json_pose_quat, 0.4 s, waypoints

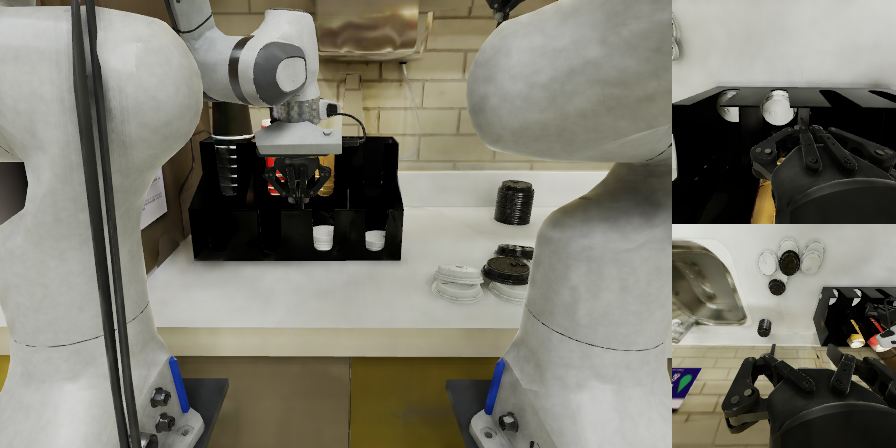R 354 -284 396, 50 2 -87, -2 100 0, 88. L 447 78 99, 18 0 -98, -2 100 0, 5. Camera -324 -5 340, 94 1 -34, 1 -100 0
{"right": {"position": [0.354, -0.284, 0.396], "rotation": [0.259, -0.011, 0.966, 0.006], "gripper": 0.088}, "left": {"position": [0.447, 0.078, 0.099], "rotation": [0.090, -0.008, 0.996, -0.001], "gripper": 0.005}}

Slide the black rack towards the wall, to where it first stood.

{"left": {"position": [0.530, 0.093, 0.108], "rotation": [0.101, -0.011, 0.995, 0.001], "gripper": 0.000}}
